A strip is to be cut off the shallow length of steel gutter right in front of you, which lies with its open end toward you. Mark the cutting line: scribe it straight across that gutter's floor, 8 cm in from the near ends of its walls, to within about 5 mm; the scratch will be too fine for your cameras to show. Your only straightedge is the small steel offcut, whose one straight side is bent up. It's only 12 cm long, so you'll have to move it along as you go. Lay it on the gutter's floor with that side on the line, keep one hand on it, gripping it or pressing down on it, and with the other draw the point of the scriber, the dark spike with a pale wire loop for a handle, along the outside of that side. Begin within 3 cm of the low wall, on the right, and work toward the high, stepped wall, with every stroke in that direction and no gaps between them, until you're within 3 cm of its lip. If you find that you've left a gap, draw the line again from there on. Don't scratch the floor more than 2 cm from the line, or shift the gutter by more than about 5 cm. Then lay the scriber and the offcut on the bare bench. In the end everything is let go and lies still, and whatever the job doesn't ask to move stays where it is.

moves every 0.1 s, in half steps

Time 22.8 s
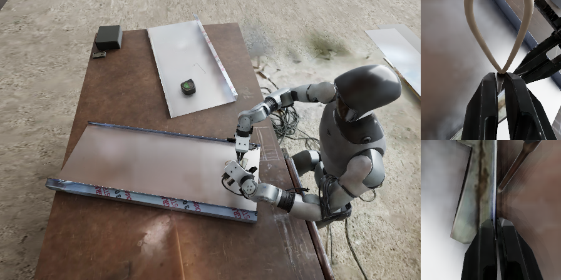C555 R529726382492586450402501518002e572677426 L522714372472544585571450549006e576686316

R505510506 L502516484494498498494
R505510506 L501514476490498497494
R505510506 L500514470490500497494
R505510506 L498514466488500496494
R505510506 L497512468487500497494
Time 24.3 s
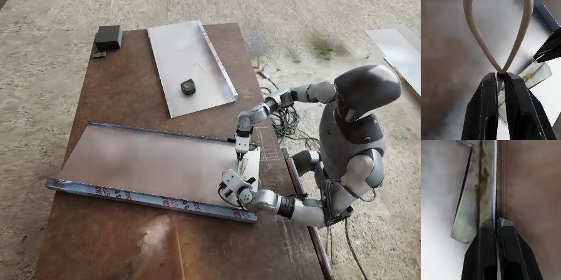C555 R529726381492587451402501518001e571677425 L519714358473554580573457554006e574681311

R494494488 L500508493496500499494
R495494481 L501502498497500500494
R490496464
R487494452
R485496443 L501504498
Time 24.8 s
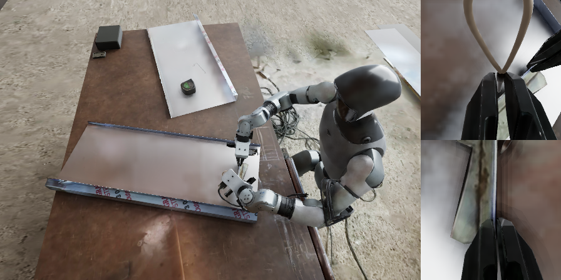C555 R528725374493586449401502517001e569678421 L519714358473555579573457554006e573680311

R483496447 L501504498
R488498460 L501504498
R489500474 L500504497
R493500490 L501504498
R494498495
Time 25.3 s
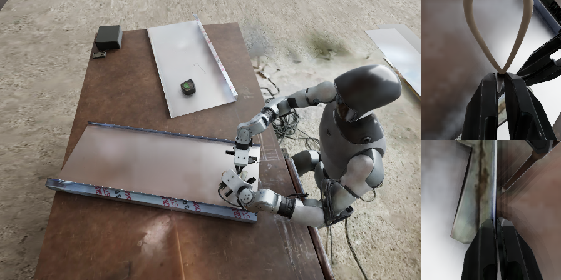C555 R527726367492586450402502518001e567678415 L519714358473555579573457554006e573680311

R496498499
R496498499
R496498499 L500504497
R494498501
R494498501
R497498500
hold
R497498500
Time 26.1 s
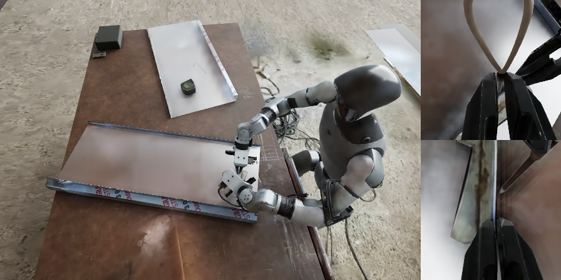C555 R527726367492586450402501518001e566678415 L520714358473555579573457554006e574680311

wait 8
R499506504504502498499 L502506497
R500514510505502496499 L504510495
R500512510505504496499 L503512490497500498494
R501512511505502496499 L501512483494498498494
R503512510505504496499 L499512474492498497494
R503512510 L496508469491500498494
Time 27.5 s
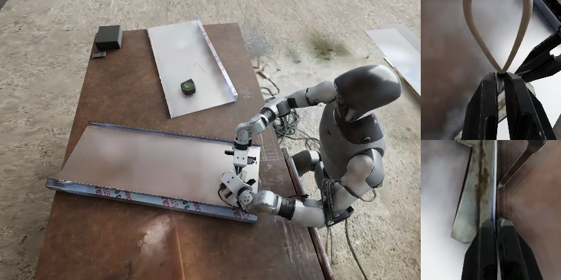C555 R526726366492587450402501517001e566678414 L519714357473555579573458554006e574680310

R503512510 L496508466491500498494
R503510510 L496510466491500498494
R503510510 L498508466491500498494
R503510510 L498508466491500498494
R504510508 L497508465493500500494
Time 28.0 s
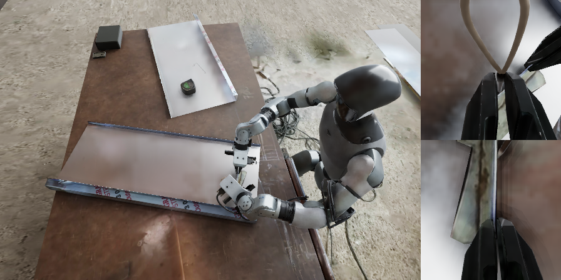C555 R526726366492587450402501517001e566678414 L518714351474558577574461554006e573678308

R503510510 L497508468493500500494
R504510508502504497499 L497508465493500500494
R503512510502504497499 L497508465491500498494
R503510510502504497499 L498508470491500498494
R503510510502506497499 L499508474494500498494
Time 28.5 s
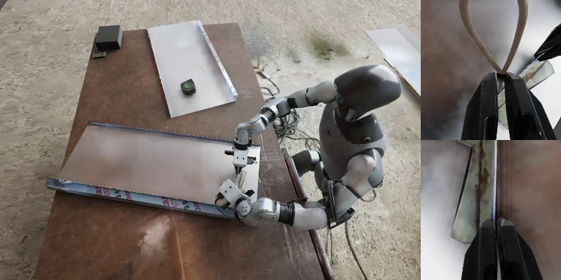C555 R526726366492587450402501517001e566678414 L517714345475560576575463555006e572676307

R500502503500502500499 L499508482
R495492494498498503499 L500506487496498499494
R495494486 L499504494497500500494
R495494481 L500502500
R492496464
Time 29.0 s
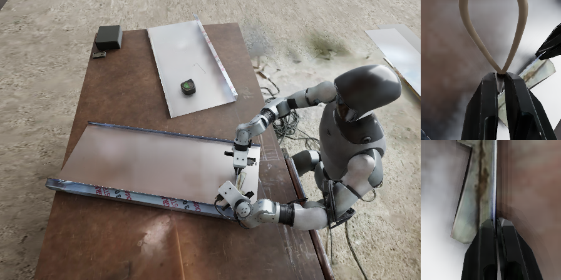C555 R526725364491586450402500517001e565678412 L516714344474561575576464555006e572675307

R492496451
R491498445
R493500447
R495504461
R497506475502500497499
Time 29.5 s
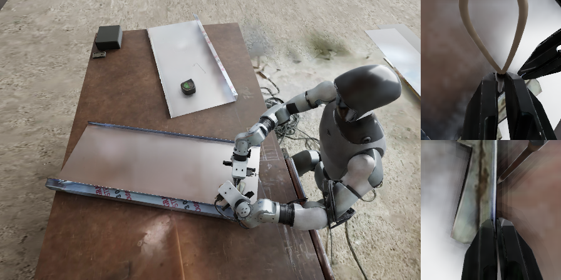C555 R524725354491586450402500518001e563677403 L516714344474561575576464555006e572675307

R499504489
R502500491
R501498496
R501498496
R501498496
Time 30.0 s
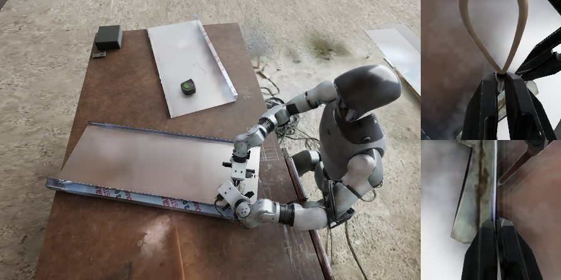C555 R524726353492587451402501518001e562676402 L516714344474561575576464555006e572675307

R501498496
R501498496
R501498496
R502498497
hold
hold
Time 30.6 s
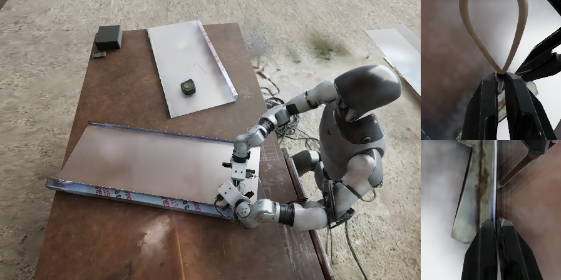C555 R524725353492587451402501517001e562676401 L516714344474561575576464555006e572675307

hold
hold
R505510506502504497499 L505506496
R511524516505506494499 L509510495500500497494
R510520513505506494499 L509512489494500498494
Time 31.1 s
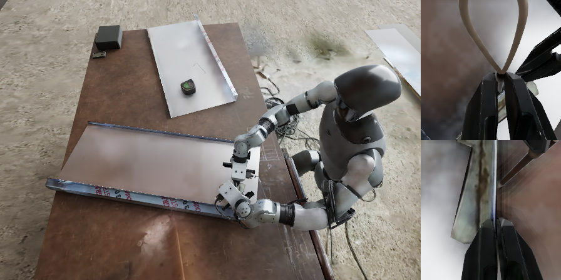C555 R524726353492587451402501518001e562676401 L517714344474561575576465555006e572675307

R510520513505506494499 L508512486491502498494
R510518513506504495499 L507512480483504499494
R509518512504504495499 L506512479477508500494
R509518512504504495499 L505512476474510501494
R509518512504504495499 L507512478473510502494
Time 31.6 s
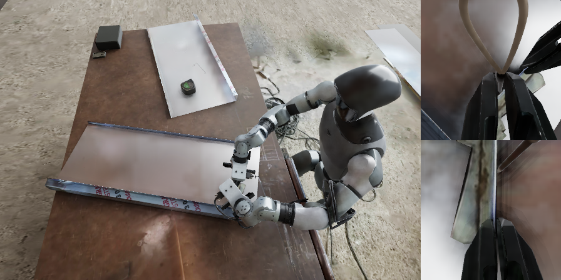C555 R524726353492587451402501518001e562677401 L517713342476568569580473553006e571673306

R509518512504506495499 L508512476473510502494
R509518512504506495499 L508514476473510502494
R507518513504506495499 L507514475474510501494
R507518513506506495499 L508514476473510499494
R507518513506506495499 L509516475472508501494
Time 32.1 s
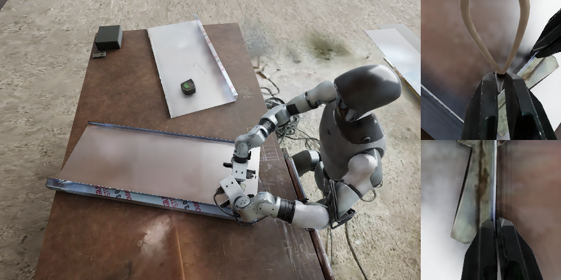C555 R524726352491587451402501519001e563677401 L517713339478578559586487549006e570671306

R507518513506506495499 L509516475472508501494
R507518513504504495499 L508516476478506499494
R507518513504504495499 L509516479482504497494
R507518513504504495499 L509516485491500495494
R510520513505504494499 L508516486494498495494
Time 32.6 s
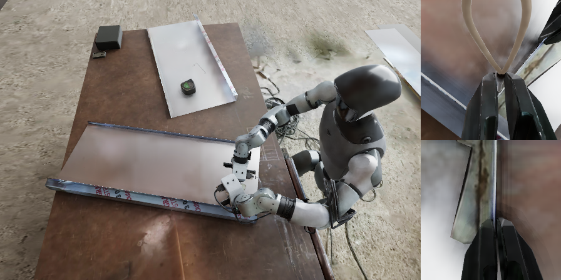C555 R524726352491587451402501519001e563677401 L517714337479584551589495546006e570669305

R510520513505504494499 L507512490
R509518512505504494499 L505508494498498496494
R509518512504504495499 L505508494
R509518512504504495499 L505508496
R509518512504504495499 L505508496
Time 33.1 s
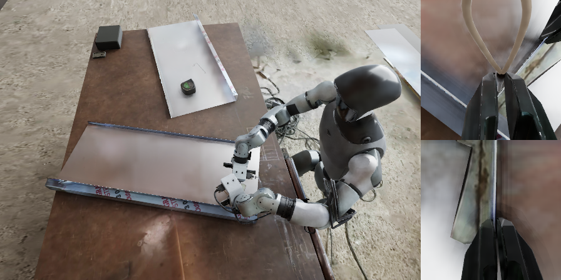C555 R524726352491587451402501519001e563677401 L516714337479584550589495546006e570669305

R509520512505504494499 L505508496
R509518512505504494499 L505508496
R510520513505504494499 L505508496
R510518513504504495499 L505508496
R509518512504504495499 L505508496
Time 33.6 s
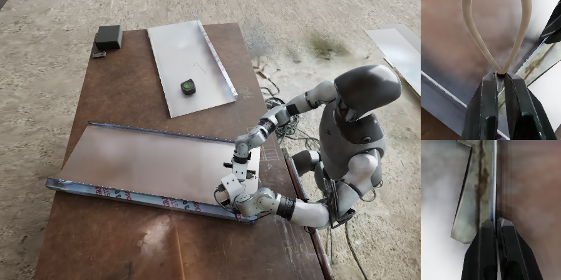C555 R524726352491587451402501519001e563677401 L516714337479584550589495546006e570669305

R509518512504504495499 L505496496
R509518512505504494499 L507484498
R509518512505504494499 L509454502
R507520513505504494499 L507420510
R505510516504504498499 L515390517497508500494
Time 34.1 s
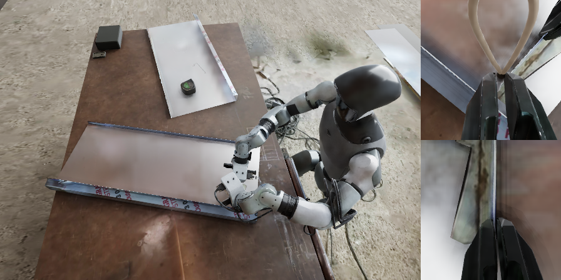C555 R525726352492587450402502518001e563677402 L517706334479587545587496549006e570664304

R506502515 L522378517490512503494
R511486519503502500499 L555404504467524507494
R514472518500500500499 L579436492447532510494
R533462520496488502499 L583474471434542510494
R554460519496478502499 L571494456433548509494
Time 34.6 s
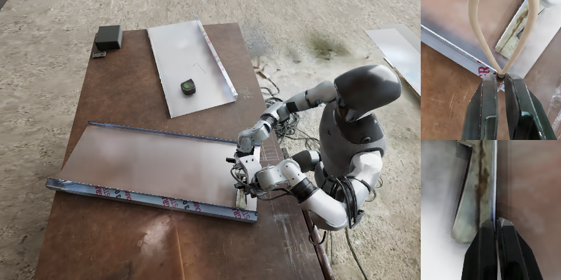C555 R528721357492587452401500517001e564677407 L529690331478596518594516530006e572651299

R577472524497466500499 L551522433435552506494
R593482523497458500499 L535538421438558502494
R596490523498458499499 L518554408437562500494
R591490519497458500499 L507562402438566498494
R581494517497462500499 L498568398440566497494
